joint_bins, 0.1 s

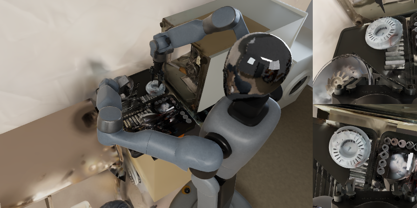R joints -114 -74 58 76 -108 23 51, 580 -157 191, 8 8 -99, -99 9 -7, 60. L joints -31 -66 81 -60 -46 -2 39, 681 -36 147, 27 -65 -71, -90 10 -43, 10. Camera -125 568 1133, 46 -48 -75, -72 -69 0

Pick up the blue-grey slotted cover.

124 126 127 122 134 139 128 149 128 128 127 128 129 128 128 0
